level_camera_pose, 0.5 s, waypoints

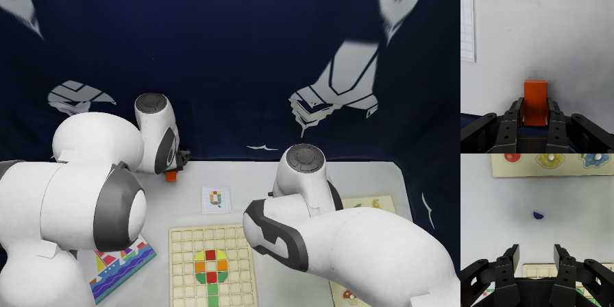R 136 982 346, 0 100 0, 8 0 -100, 45. L -172 1069 532, 0 100 0, -99 0 -14, 28. Camera 1103, 0 88 48, 100 0 0
R534746336500600500508500400045 L457767383500600500401500486028

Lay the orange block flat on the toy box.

L452754375500600500401500486012
